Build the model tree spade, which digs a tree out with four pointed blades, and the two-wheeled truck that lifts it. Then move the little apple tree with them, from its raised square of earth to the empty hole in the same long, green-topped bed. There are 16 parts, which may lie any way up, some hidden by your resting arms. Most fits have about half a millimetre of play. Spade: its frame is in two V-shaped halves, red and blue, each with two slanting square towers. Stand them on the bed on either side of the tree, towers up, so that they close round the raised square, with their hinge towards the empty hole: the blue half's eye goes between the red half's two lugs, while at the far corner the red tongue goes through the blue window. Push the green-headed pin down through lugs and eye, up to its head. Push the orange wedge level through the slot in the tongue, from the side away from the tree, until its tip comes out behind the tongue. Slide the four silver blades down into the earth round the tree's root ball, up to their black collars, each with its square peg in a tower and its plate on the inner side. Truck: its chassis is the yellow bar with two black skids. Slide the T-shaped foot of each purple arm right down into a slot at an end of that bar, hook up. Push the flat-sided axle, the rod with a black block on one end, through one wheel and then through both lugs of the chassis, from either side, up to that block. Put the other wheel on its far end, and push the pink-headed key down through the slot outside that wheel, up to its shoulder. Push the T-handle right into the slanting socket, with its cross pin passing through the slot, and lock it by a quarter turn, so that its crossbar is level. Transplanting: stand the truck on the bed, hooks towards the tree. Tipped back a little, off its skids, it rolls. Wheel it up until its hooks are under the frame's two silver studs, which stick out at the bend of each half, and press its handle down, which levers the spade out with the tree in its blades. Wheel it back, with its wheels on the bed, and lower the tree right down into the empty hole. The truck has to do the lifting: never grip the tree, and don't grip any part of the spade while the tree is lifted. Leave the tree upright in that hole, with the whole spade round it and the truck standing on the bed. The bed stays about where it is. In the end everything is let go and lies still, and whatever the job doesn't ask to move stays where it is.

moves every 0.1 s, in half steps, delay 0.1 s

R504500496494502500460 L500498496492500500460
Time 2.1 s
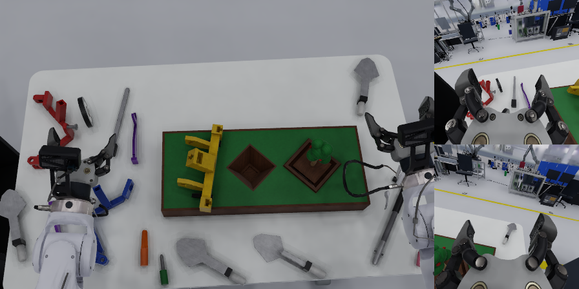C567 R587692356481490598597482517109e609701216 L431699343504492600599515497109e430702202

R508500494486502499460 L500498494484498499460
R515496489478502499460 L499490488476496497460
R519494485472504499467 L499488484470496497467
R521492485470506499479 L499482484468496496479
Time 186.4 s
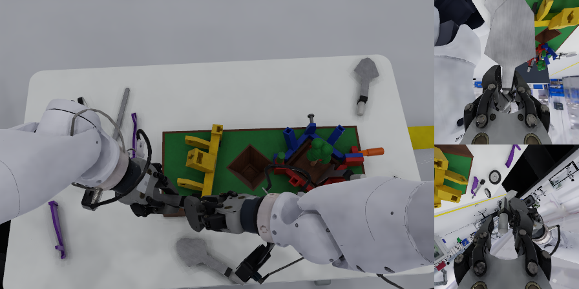C567 R487688299421556524442444441031e565581264 L478693301553584488521500598023e422590253

R500500498500500502476
R500500498500500502483
R500500498500500500483
R500500498500500500483
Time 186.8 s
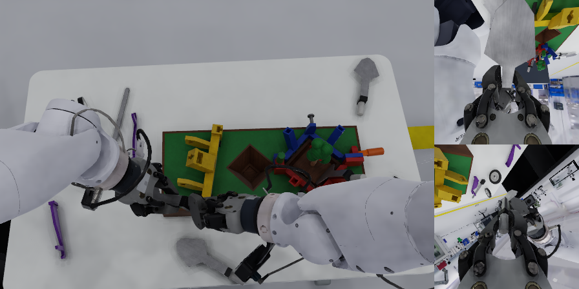C567 R488688299421556524442444441017e565581264 L478693301553584488521500598023e422590253

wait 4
L500502498500500500514
L500502500500500500513
L500500500500500500510
hold
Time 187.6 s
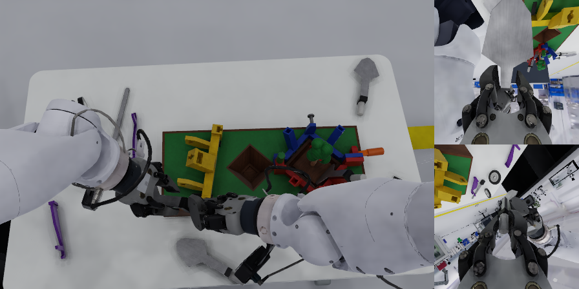C567 R487688299421556524442444441017e565581264 L478693301553584489521500598033e422590253

hold
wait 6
L494490502
L486478503
L480468507502500498500
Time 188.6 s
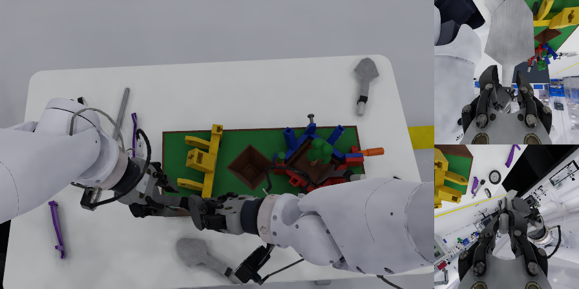C567 R488688299421556524442444441017e565581264 L478692301553584488521501598034e422590252

L476464509506502498500e503480478
R522502509e522502509 L486478509516508499500e507480480
R543504516e532502510 L494496510526514503500
R561508525496508500490 L502508500528518501500
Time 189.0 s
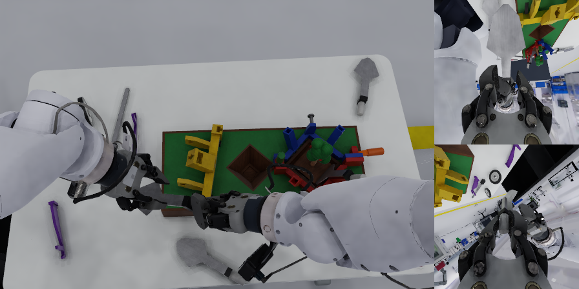C567 R490688300421556524442444440017e567581265 L474687303553585493526492596034e421587248

R567508525494512500490 L506512500530520499500
R543506514496508500490 L508508498516512499500
R528504507494516498490 L508508498516512499500
R524502507490528498490 L508512502528518499500
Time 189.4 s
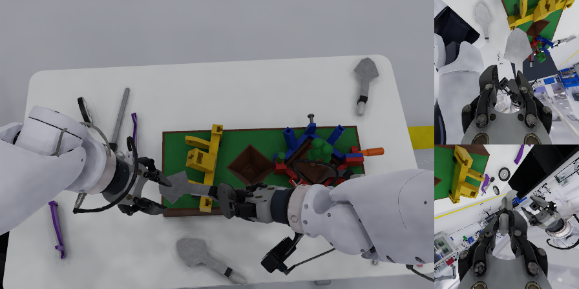C567 R501689304423557529438443446017e572581266 L474689304552585502536476590034e418587245

R522500505488532499490 L508514498530520499500
R516500501488532499490 L508512498530520499500
R516500503488534499490 L508514498530520499500
R514498503490534500490 L508514498530520499500
